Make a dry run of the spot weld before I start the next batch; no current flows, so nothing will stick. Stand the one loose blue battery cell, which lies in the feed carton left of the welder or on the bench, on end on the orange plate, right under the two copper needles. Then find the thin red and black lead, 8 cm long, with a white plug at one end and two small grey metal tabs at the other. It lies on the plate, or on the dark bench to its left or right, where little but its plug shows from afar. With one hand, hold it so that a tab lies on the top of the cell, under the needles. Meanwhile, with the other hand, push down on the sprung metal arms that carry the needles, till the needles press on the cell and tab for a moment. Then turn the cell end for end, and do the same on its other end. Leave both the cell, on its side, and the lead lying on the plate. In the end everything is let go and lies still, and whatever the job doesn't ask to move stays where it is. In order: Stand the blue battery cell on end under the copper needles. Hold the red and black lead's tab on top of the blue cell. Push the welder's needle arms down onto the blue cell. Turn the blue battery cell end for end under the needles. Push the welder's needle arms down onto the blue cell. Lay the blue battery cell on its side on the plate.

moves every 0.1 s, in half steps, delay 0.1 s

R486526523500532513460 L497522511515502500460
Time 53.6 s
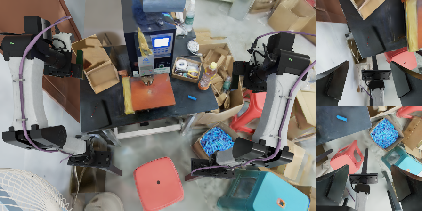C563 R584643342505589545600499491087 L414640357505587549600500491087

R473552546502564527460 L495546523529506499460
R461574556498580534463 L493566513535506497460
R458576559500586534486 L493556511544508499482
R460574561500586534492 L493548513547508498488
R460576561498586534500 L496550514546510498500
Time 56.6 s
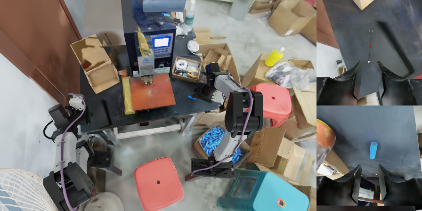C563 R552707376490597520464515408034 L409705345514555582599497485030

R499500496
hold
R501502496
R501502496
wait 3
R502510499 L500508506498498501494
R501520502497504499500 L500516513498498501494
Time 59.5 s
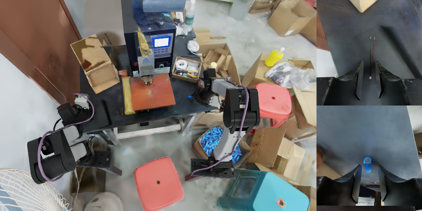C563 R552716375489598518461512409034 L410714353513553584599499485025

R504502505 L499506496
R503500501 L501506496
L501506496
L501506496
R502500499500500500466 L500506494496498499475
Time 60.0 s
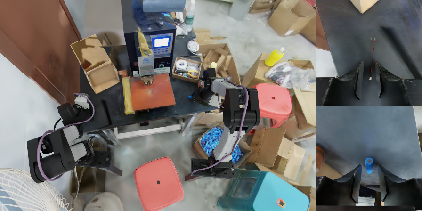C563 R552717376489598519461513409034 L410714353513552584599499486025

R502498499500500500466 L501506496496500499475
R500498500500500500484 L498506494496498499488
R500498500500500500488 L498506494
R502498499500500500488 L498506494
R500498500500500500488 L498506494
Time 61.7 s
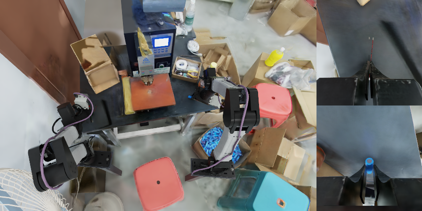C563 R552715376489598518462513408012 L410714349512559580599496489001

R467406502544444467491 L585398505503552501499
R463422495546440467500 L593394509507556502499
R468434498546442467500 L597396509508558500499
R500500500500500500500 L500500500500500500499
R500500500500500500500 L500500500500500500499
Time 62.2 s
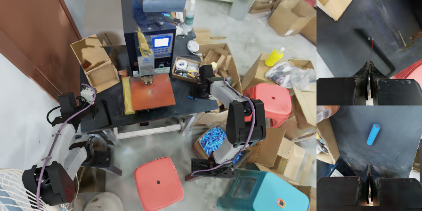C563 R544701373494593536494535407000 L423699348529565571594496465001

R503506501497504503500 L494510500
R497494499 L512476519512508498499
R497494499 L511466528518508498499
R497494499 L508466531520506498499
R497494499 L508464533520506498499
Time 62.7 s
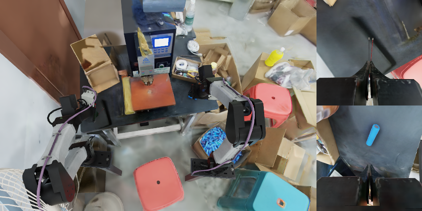C563 R545703373495594535493534406000 L421704344525571566595494470001

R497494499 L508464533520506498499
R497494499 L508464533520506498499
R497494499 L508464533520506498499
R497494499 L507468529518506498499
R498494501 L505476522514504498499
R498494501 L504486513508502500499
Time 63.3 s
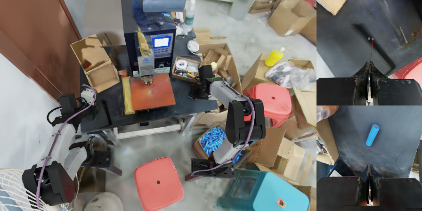C563 R545703373495594534493534406000 L422701347527567570594496467001

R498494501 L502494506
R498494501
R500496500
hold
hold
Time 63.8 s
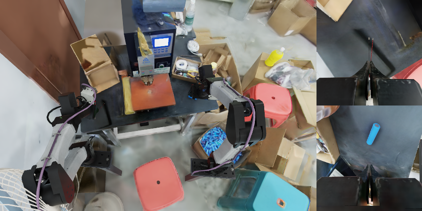C563 R544702373494593535493535407000 L422700348528564571594497466001

hold
R508508504489512506530
R515516508478522509530
R523522514469532514522
R530532516461538516500
R528540508458540520500
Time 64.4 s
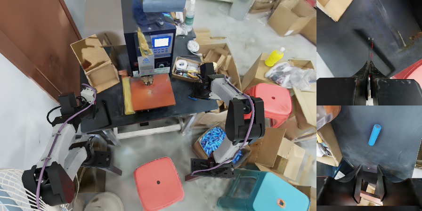C563 R546702376493595531485529406030 L422700348528564571594497466001

R522542497455538518500
R513534494463530516500
R508532491472522511500
R506532492479514507500
R506534494482512503500
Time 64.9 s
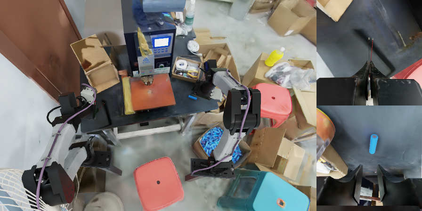C563 R550705378489598517468513406030 L422700348528564571594497466001

R508538500486510502500
R509538501486508502500
R509532501488508502500
R508528504490508501500
R508522504492506502500
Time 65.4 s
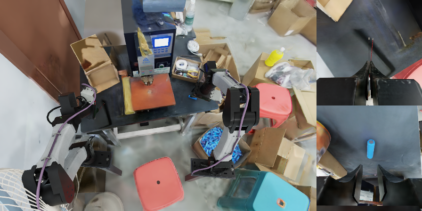C563 R550708377488598514466509406030 L422700348528564571594497466001

R506522505492506502500
R506520505492506502500
R505522503492506500500
R505518503494506500500
R503508503
hold
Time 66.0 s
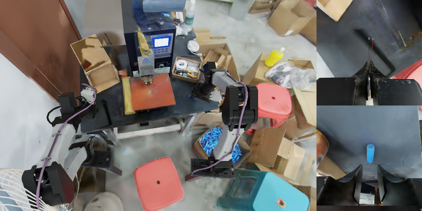C563 R551711377488599511464506407030 L422700348527564571594497467001

hold
hold
R501500496
R501500496
R501500496
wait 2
R501506497503500497500
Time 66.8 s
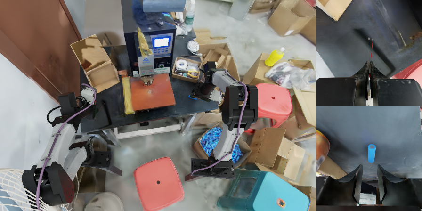C563 R551711378488599511463506407030 L422700348527565571594497467001

R503512497506500492500
R503518497508500491495
R501520497511500488495
R503514501513500489500
R502510508513500489500
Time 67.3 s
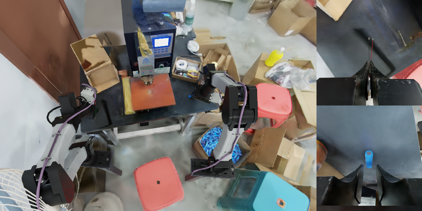C563 R552714376490599510462506408026 L422700348527565571594497467001

R499506511514498491500
R497500511514498491500
R497502509513498494500
R498504507511498494500
R498504507509498495500
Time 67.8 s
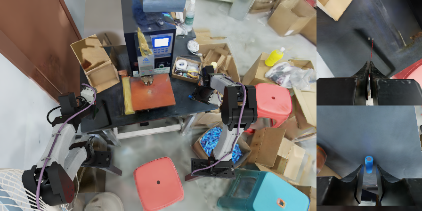C563 R552716376493599513462509408026 L422700348527565571594497467001

R497504505509498495500
R497506503509498495500
R497508503507498496500
R496510501507498496500
R497510503507498496500
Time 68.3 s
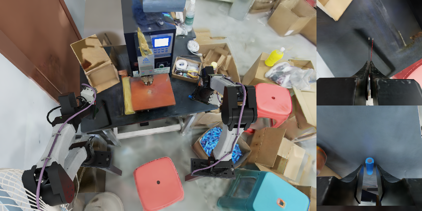C563 R552717377493599514462510408026 L422700348527565571594497467001

R496512501507498496500
R500500500500500500500
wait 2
R494500502
R492500502
R489502506
R493506504502500499494
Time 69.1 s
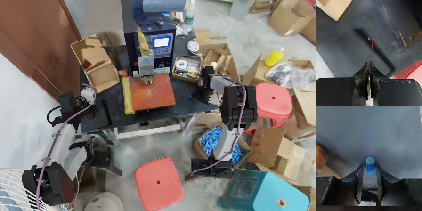C563 R552717377493599515462511408026 L422700348527565571594497467001

R492510502500500500494
R494510502500498500494
R494510502
R494508502502498499481
R494508502502498499482
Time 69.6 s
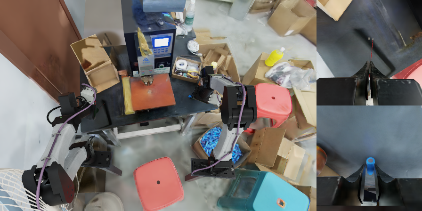C563 R552717377493599514461510408016 L422700348527565571594497467001

R494506502502498499488
R494506502502498499488
R494506502502498499488
R496506501
R498506501
R497506499
R499508496
R499506498
R499508496
R499506496
R499506496
R500498492497500499490 L526480496503518497499
R500492487496500499490 L550458493505536496499
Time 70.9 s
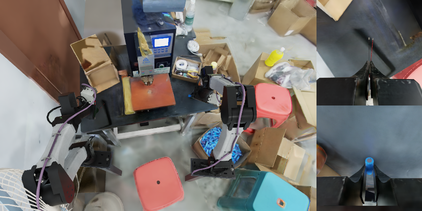C563 R551717378493599515462511408013 L422700348527565571594497467001

R500476485 L570436495511548494499
R501462483494502500490 L578428496513554494499
R499440484496502499490 L580434494510554493499
R495416485499502498490 L581440491506554494499
R489404499522482489490 L582446493501554496499
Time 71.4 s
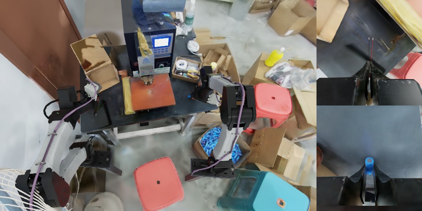C563 R550717376493599512463508408013 L433686350545558568583500445001

R485394513541462479490 L584452494499552496499
R483398512550450472490 L585460496493550498499
R484410509551446469490 L584464494492548500499
R484420509552446471490 L575470497492542500499
R488420514554446471490 L566476496492538502499
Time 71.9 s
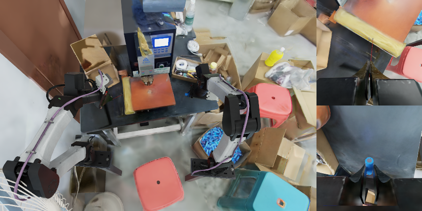C563 R544706374498596528488527405013 L448674352563558552563500423001

R485414517559446473490 L548492493490528503499
R484408522561446473490 L539498492490524501499
R484404522563446474490 L529502491492518500499
R484402524565448473490 L525504492494516500499
R484402522567448475490 L520506491496512499499
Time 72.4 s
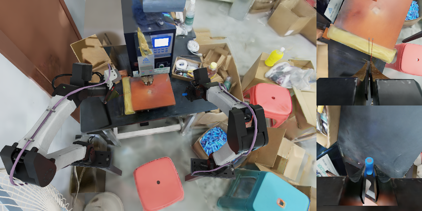C563 R539699372497586550525549417013 L455670353568560542553500415001

R479402521568448476490 L515506493495510497499
R479400519570448476490 L511508494495508497499
R474398519571446478490 L511508494495508497499
R469396514571444478490 L510508493495508497499
R464394513571444478490 L510508493495508497499
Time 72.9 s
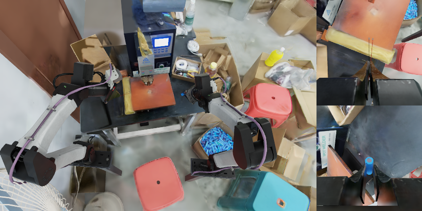C563 R536693370489571570556563445013 L456670353569560541551499414001

R459396509571442478490 L508506493496508499499
R458398507571442478490 L507504496497506499499
R456400506571442478490 L505500496
R453402502573442477490
R450402501573440477490
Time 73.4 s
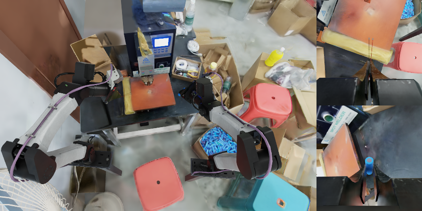C563 R530689368472554579577562485013 L457671352570560537549497413001

R447402498573440477490
R446402496573440479490
R443406493574440481490
R443410491574438481490
R441414491574438481490
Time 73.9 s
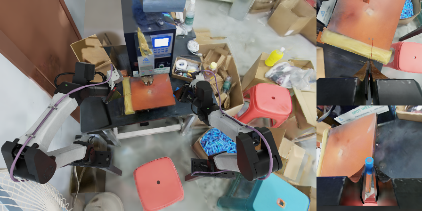C563 R522685365450539578583548529013 L457671352571560537548497412001

R438422490572438482490
R437434486567440481490
R436442484565440482490
R436440484565440482490
R436434491564444484490
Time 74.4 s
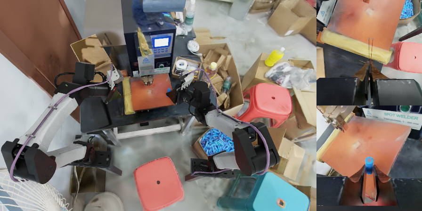C563 R512684362428528564570526567013 L457671352571560537548497412001

R436426497563450488490
R438426517556464497490
R443434533547480504490
R453448536536488508490
R460452533530494509490
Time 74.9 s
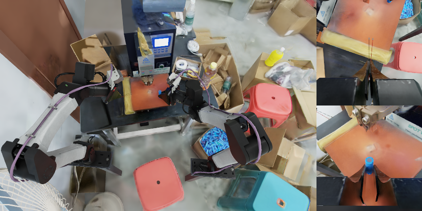C563 R502685361417525550553507585013 L457671352571560537548497412001

R470448532528496510490
R475454529523498507490
R483458526521500506490
R486464523518500505490
R490464520516500505490
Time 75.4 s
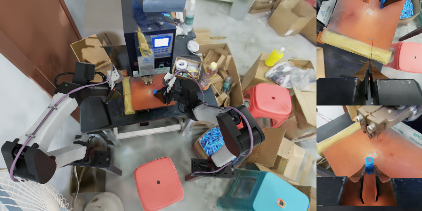C563 R496686363415521548550504587014 L457671352571560537548497412001

R493464519516502503490
R495464518514502504490
R497464518514502504490
R497464518514502504490
R499464517514502504490
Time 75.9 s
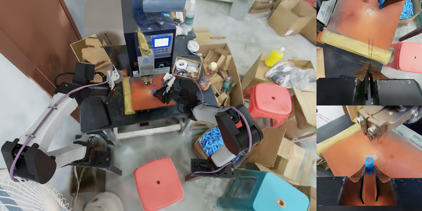C563 R496686363415520548549503587013 L457671352571560537548497412001

R498464515514502504490
R498466513512500505490
R499472511509500503490
R500476506508500504490
R501484504505500503490
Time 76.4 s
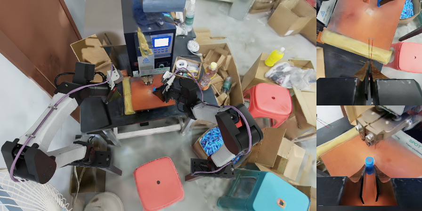C563 R495684365415518549550500587013 L457671352571560537548497412001

R503488501
R502490499
R499490498
R499492498
R502492499
R502492499
R499492498
R499494498
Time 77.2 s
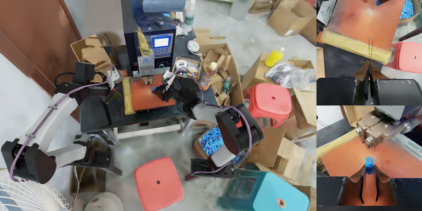C563 R495683366415517549550499587013 L457671352571560537548497412001

hold
hold
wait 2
R495510497502500506490
R488518495504500511490
R489526497503500510490
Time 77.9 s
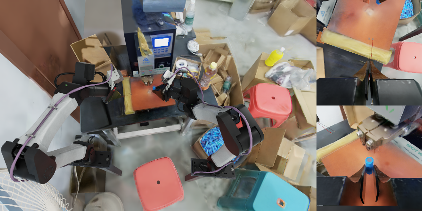C563 R495680366414514550550497587013 L457671352571560537548497412001

R492550496495500506490
R490560495490500501490
R488562495489500499490
R484558497487500498490
R483556499487500498490
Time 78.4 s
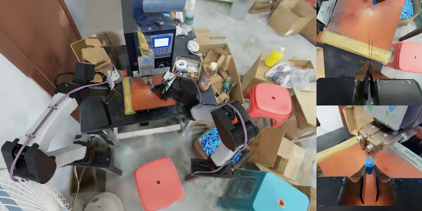C563 R493681367414507550549495587013 L457671352571560537548497412001

R484548501487502498490
R481540506489502499490
R482532508491502499490
R480528510491502499490
R482526510491502499490
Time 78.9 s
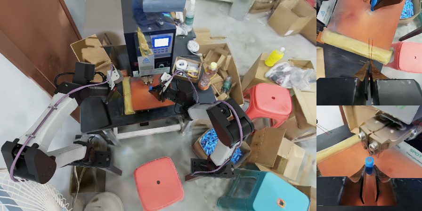C563 R490684367413508549549496587013 L457671352571560537548497412001

R484528509491502499490
R484524509491502499490
R484520509491502499490
R484522509491502499490
R484522509491502499490
R484522509491502499490
R484522509491502499490
R484522509491502499490
R484522509491502499490
R484522509491502499490
R484522509491502499490
R489522506491502499490
R494524502491502499490
R496524499491502499490
R497528499491502499490
R501532497491502499490
R501536497491502499490
R501538496491502499490
R501538496491502499490
R501538497491502499490
R501538497491502499490
R501538496491502499490
R501536496491502497490
R501538496489502497490
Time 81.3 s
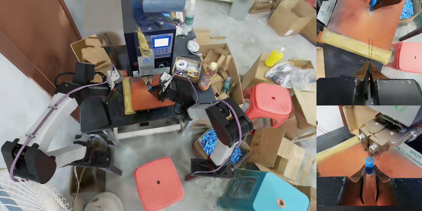C563 R490684368413507550549496587013 L457671352571560537548497412001

R501538497488502495490
R501536497488502495490
R501536497488502495490
R501536496488500495490
R506534494488500495490
R512532490490500495490
R512530490490500495490
R513530488490500495490
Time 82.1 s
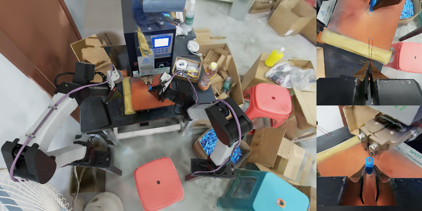C563 R490684367413507550550497587013 L457671352571560537548497412001

R513522488490500495490
R513520488491500497490
R511518488492500496490
R510514491492500496490
R508512491493500498490
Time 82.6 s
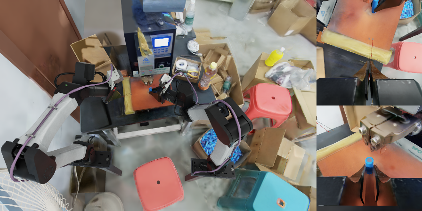C563 R490686366414508549549498587013 L457671352571560537548497412001

R508510491493500498490
R508510493493500498490
R508510493495500497490
R506510494495500497490
R505510496495500497490
R503510497
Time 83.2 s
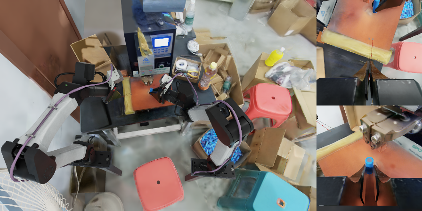C563 R491686366414509550550498587013 L457671352571560537548497412001

R504510499
R504508499
R502508499
R501508497
R501508497
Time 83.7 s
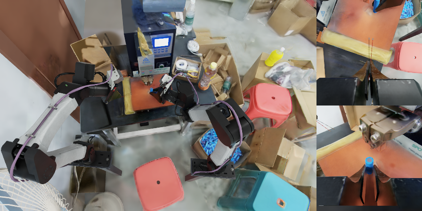C563 R491686366414509550550499587013 L457671352571560537548497412001

R502508499
R502508499
R501508497
R501508497
R501508497
R502508499
R502508499
R502508499
R499508498
R499506498
R499508498
R500508500
R496512501
R493516504
R488520508
R483522512
R480522515
R476524516
R474522517
R476522518
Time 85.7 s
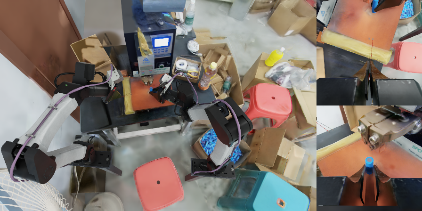C563 R490686367413508549549499587013 L457671352571560537548497412001

R478522517
R478520515
R479518513
R480516510
R480516510
